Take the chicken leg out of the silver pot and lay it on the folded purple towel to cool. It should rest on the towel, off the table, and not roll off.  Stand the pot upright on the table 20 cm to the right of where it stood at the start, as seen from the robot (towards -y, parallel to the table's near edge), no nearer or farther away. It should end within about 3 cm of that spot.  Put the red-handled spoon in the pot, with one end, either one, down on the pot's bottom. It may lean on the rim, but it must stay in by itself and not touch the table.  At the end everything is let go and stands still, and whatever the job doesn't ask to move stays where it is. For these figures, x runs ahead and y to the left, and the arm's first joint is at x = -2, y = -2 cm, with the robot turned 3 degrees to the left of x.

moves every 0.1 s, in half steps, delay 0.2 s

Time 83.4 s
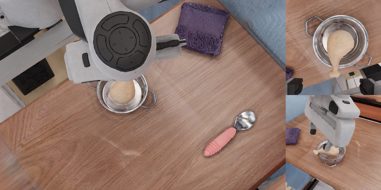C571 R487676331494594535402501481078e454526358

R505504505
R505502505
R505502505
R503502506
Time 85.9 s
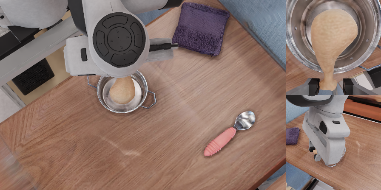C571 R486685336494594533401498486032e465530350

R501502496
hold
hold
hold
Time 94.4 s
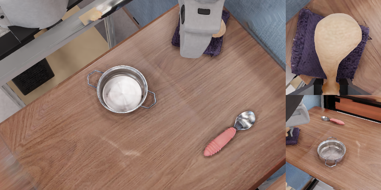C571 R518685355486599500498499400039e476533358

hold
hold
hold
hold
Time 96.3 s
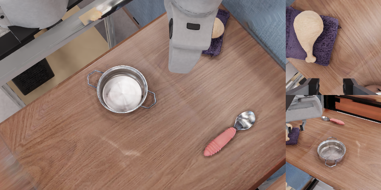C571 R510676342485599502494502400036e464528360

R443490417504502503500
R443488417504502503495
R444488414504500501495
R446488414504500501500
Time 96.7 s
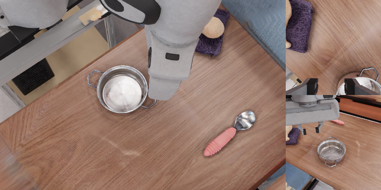C571 R501677328484599506490504401030e460527356

R448490414
R453492421504500503500
R461494431
R468496442
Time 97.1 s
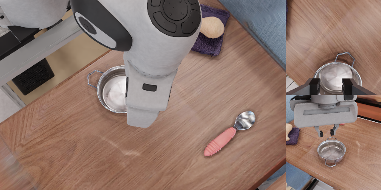C571 R494676318484599507488505401030e458527354

R478500454
R483508466
R486516474504496503500
R487520477504498503500
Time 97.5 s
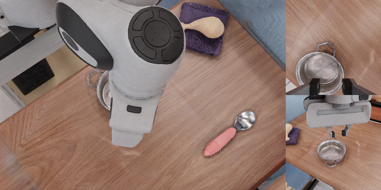C571 R490676311484598507487505401030e457528351

R489520477
R491520477
R493520477
R493520477
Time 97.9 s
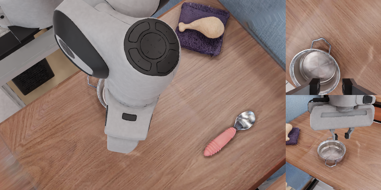C571 R487678310482598509486507401030e458529349

R495516480
R498512482
R500508484
R502506486
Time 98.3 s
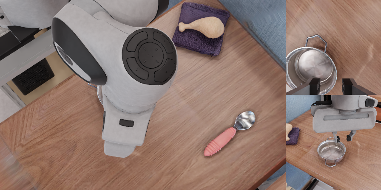C571 R486680309482598510486507401030e460530347

R502504486
R500504488
R501504494
hold
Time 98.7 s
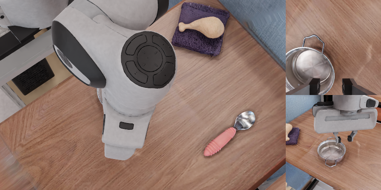C571 R486680307482598509487507401030e460530346

hold
hold
hold
hold
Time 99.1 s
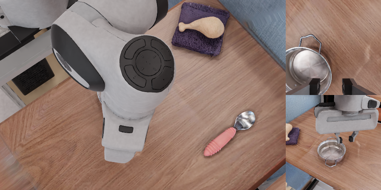C571 R486681307482598509488507401030e460530345

hold
hold
hold
hold
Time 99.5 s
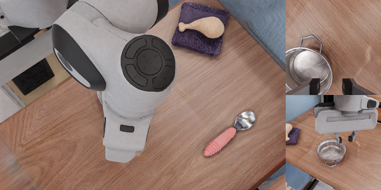C571 R487681307482598509488507401030e461531344

hold
R496516503500500500494
R494536503500500500494
R493546505500500500494
R489550506
R490540503
R492528499
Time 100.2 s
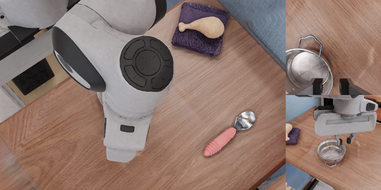C571 R486685308483598509490507401022e463532342

R495516495498504502494
R497508494498504502494
R497504494
R497502494
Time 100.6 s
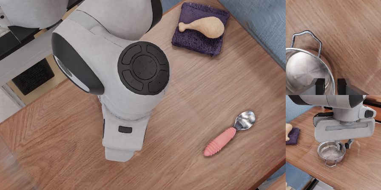C571 R486688309483598510489508401012e465534339

R497502496
R497504496
R500504500
hold
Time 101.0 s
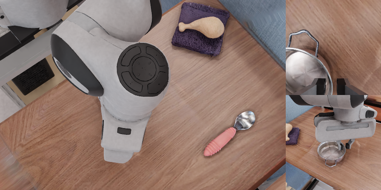C571 R485688308483598509488507401015e465535339

R504502501
hold
hold
hold
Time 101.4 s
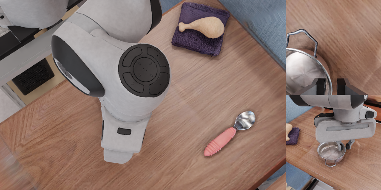C571 R485688308482598509488507401015e466535338

R498498500500500500485
R498498500500500500485
R500498500500500500494
R500498500500500500495
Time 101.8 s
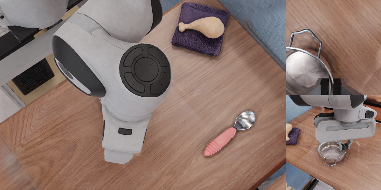C571 R486688308482598509488507401005e466535338

R500498500500500500495
R500480500
R500464500
R498446500
R496432503
R495440507
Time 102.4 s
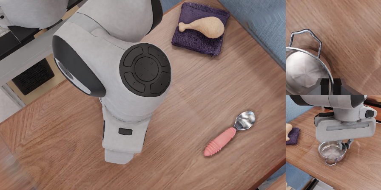C571 R486687307482598508488506401005e465534340

R493454511
R492468515
R492480517
R492484515
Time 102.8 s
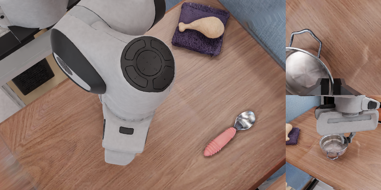C571 R486681306483598507487505401005e461531344

R494486515
R495486511
R495488507
R496492503
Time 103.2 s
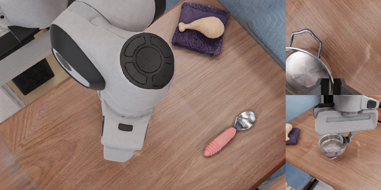C571 R486680308482598509488507401005e460530346

R496496499
hold
hold
R502504500
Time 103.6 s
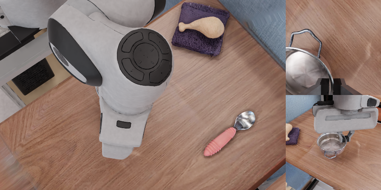C571 R485679308482598509488507401005e458529347

R502504500
R502504500
R502504500
R502504500
R502504500
R502504500
R502504500
R502504500
R502504500
R502504498
R502502498
R504502497
R503500496
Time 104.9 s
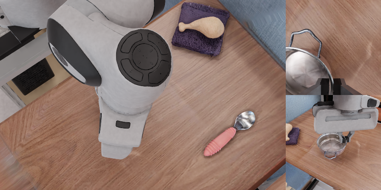C571 R485679308482598509488507401005e459529347

R503500496
hold
hold
hold
hold
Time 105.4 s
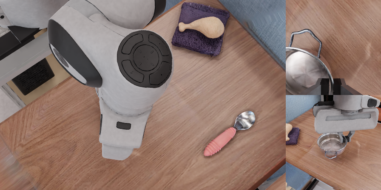C571 R485679308482598509488507401005e459529347

hold
R480500484
R458500469
R435500450
R419500438
R413502433
R412502431
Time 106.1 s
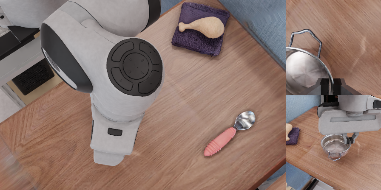C571 R480679303482598510486507401005e457530345

R413502433498494500495
R415502434498492500495
R415502434498492500495
R415502434498492500495
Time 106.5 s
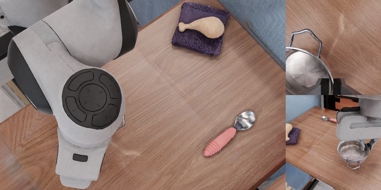C571 R468679294482598510485507401005e454530342

R415502434498494500495
R417510436498494500495
R426516443498494500495
R435520452500494500495
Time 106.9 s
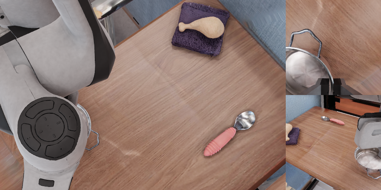C571 R455679284483598509485507401005e451532337

R449520462500494500495
R462524473500494500495
R475528481
R482528488
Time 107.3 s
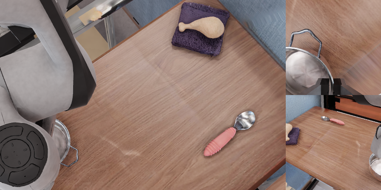C571 R449681279482598509486507401005e451534333

R487528492
R487524492
R487522492
R487518492
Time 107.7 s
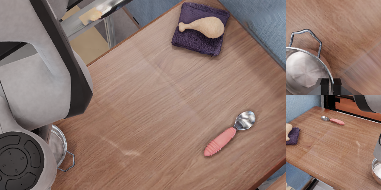C571 R447685278482598509486507401005e452536329

R489514491
R489512493
R491508495
R491506495
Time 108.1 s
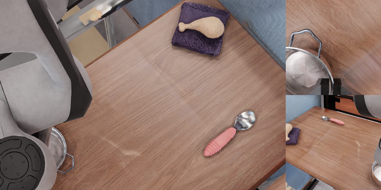C571 R447687278482598510486507401005e452538327

R494502497
R494502497
R494502497
R494502497
R494502497500498498522
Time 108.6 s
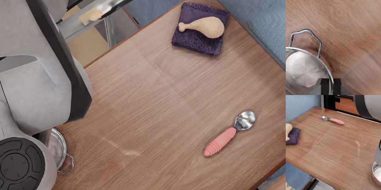C571 R447688277482598509487507401005e452538326

R494502499500498498522
R498502500500498500519
hold
hold
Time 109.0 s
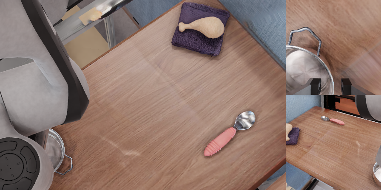C571 R445688277482598509488507401029e452538326

hold
hold
hold
hold
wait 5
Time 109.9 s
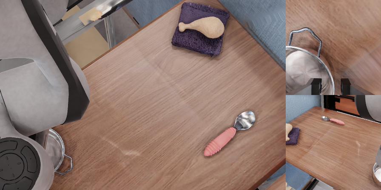C571 R446688277482598509488507401026e452539325

hold
R496498501
R498468500
R498440500500498500500
R535418507499484496500
R569402517501470492500
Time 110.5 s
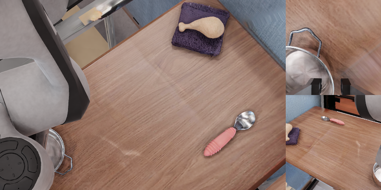C571 R446687277482598508489506401026e452537328

R595418530503466492500
R604442539505468491500
R600466543505472493500
R569484537505480495500
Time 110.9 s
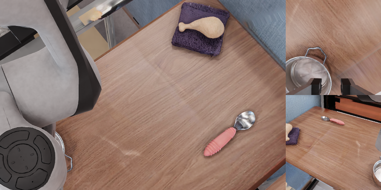C571 R457677276484599504502505400026e451533335

R567492534505482495506
R571492531505482495506
R583492532505480493500
R568492525505482493500
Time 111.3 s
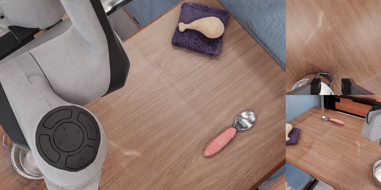C571 R469676280486599503513505401031e453531339

R574492523505482493500
R577492518505480493500
R587492519503478494500
R571494515503482496500
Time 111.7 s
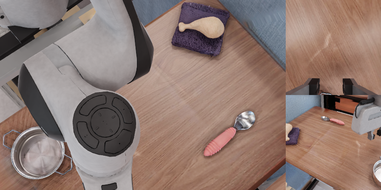C571 R481676283488599503523505403031e456531340

R573498517505482495500
R577500516506482497500
R587502517505480495500
R573504515506484497500
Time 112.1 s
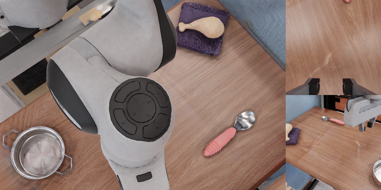C571 R492675285491600501532504405031e459532341

R575504516508482497506
R579504516508480497506
R589504517508478497500
R570504513508482497500
